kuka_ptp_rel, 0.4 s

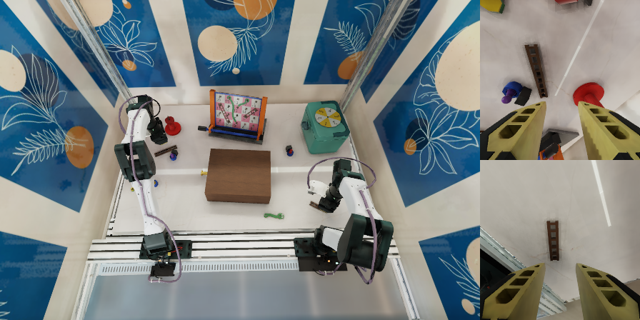R joints -14 69 38 -56 1 -75, 167 -350 57, 3 -2 -100, 86 -51 4, 40. L joints 10 138 126 -67 5 -102, 506 379 76, 19 -4 -98, 90 39 16, 43. Camera -146 7 973, 50 0 -87, -2 -100 -1

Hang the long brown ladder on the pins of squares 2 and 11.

R: PTP_REL {A1 0.15, A2 -0.04, A3 0.13, A4 -0.27, A5 -0.02, A6 0.18}
R: GRIP(40.1)
L: PTP_REL {A1 -0.06, A2 0.08, A3 0.10, A4 0.23, A5 -0.30, A6 -0.06}
L: GRIP(42.9)
